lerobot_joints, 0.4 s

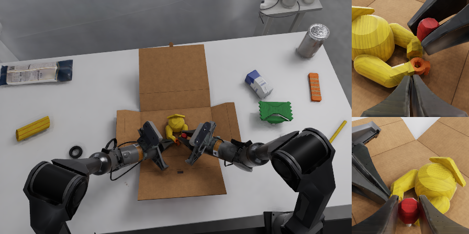R joints 43 113 -30 -27 -50 6, 318 -39 47, 55 70 -45, 78 -62 0, 20. L joints -27 111 -41 54 -40 -23, 309 14 21, 34 -75 -57, -91 -41 0, 0. Camera -2 3 875, 43 -3 -90, -12 -99 -3
{"right_j1.pos": 43.5, "right_j2.pos": 113.0, "right_j3.pos": -30.0, "right_j4.pos": -26.9, "right_j5.pos": -50.2, "right_j6.pos": 6.5, "right_grip.pos": 19, "left_j1.pos": -27.0, "left_j2.pos": 111.4, "left_j3.pos": -40.9, "left_j4.pos": 53.6, "left_j5.pos": -39.8, "left_j6.pos": -23.2, "left_grip.pos": 0}

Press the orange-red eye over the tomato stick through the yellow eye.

{"right_j1.pos": 43.5, "right_j2.pos": 113.0, "right_j3.pos": -30.0, "right_j4.pos": -26.9, "right_j5.pos": -50.2, "right_j6.pos": 6.5, "right_grip.pos": 0, "left_j1.pos": -27.0, "left_j2.pos": 111.6, "left_j3.pos": -41.2, "left_j4.pos": 53.5, "left_j5.pos": -39.8, "left_j6.pos": -23.2, "left_grip.pos": 0}
